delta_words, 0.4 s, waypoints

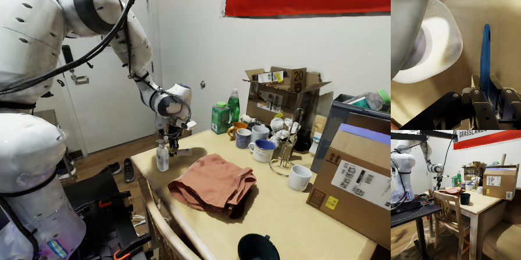R -103 556 773, -18 98 -6, -24 2 97, 10. Camera 597, 1 48 88, 100 -3 0

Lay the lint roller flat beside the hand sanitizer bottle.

R right 4 down 22 away 5 tipaway 1 ccw 1 close 10
